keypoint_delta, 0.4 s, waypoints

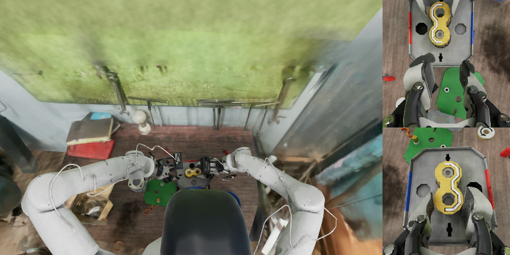R 58 1090 351, -86 51 -8, -9 1 100, 42. L -46 1034 324, 65 75 10, 14 1 -99, 34. Camera 1211, 2 87 49, 100 -2 0

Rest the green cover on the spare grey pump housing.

R499479502497501541505500457 L482520474460526480470525490
